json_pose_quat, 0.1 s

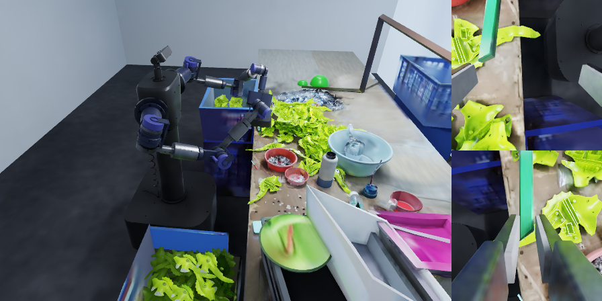R 533 104 167, 10 54 -84, 99 -17 1, 13. L 507 215 194, -13 -40 -91, -99 5 11, 90. Camera 494 -1560 1135, -9 82 -56, 99 11 0
{"right": {"position": [0.533, 0.104, 0.167], "rotation": [0.182, -0.733, -0.617, -0.222], "gripper": 0.013}, "left": {"position": [0.507, 0.215, 0.194], "rotation": [0.189, 0.680, -0.700, 0.102], "gripper": 0.090}}

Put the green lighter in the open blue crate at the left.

{"right": {"gripper": 0.000}, "left": {"position": [0.529, 0.186, 0.197], "rotation": [0.198, 0.641, -0.728, 0.143]}}
